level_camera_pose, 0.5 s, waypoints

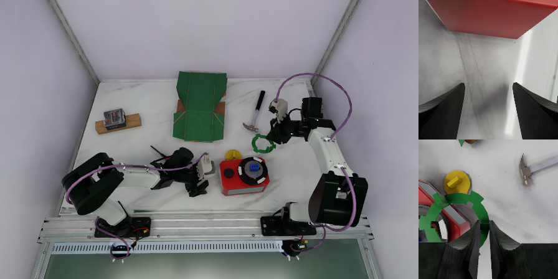R 236 793 496, -63 63 45, 64 10 76, 13. L -18 933 348, 76 64 9, 21 -11 -97, 64. Camera 960, 0 86 51, 100 0 0
R559698374437563545564510576013 L495733337576564509521489403064

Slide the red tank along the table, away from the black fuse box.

R583721399445559559574501567000 L501726339585551509511499401065
